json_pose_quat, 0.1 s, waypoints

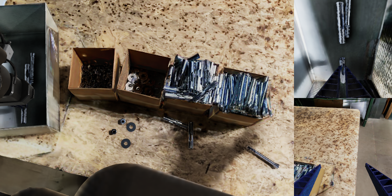R 437 -313 199, 78 23 -59, 26 -96 -2, 103. L 215 362 32, 0 -1 -100, 36 -93 1, 12. Camera 148 6 737, 24 7 -97, 29 -96 0
{"right": {"position": [0.437, -0.313, 0.199], "rotation": [0.070, -0.884, -0.114, -0.449], "gripper": 0.103}, "left": {"position": [0.215, 0.362, 0.032], "rotation": [0.004, 0.983, 0.184, 0.000], "gripper": 0.012}}

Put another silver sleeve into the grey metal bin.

{"left": {"rotation": [0.005, 0.984, 0.180, 0.002], "gripper": 0.000}}
